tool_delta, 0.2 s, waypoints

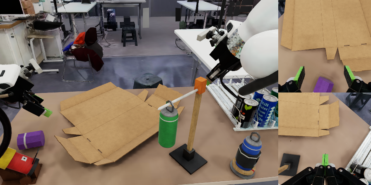R 241 320 608, -24 84 49, 72 -18 67, 0. L -335 414 577, 43 80 42, 64 6 -77, 84. Camera 564, 0 52 86, 100 0 0

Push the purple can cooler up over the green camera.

R507506450500500500500 L459484476488505511500
